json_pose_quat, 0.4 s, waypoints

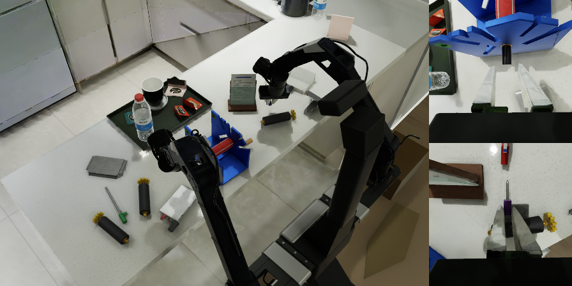R 461 -309 59, 26 -21 -94, -64 -77 -1, 11. L 416 130 110, 19 -66 -73, -95 6 -31, 33. Camera -235 649 1148, 48 -45 -75, -69 -73 0
{"right": {"position": [0.461, -0.309, 0.059], "rotation": [0.055, 0.927, -0.333, 0.162], "gripper": 0.011}, "left": {"position": [0.416, 0.130, 0.110], "rotation": [0.149, 0.596, -0.712, 0.339], "gripper": 0.033}}

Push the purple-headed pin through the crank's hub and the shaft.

{"right": {"position": [0.462, -0.309, 0.062], "rotation": [0.055, 0.927, -0.333, 0.163], "gripper": 0.000}, "left": {"position": [0.425, 0.092, 0.067], "rotation": [0.148, 0.597, -0.712, 0.339], "gripper": 0.034}}
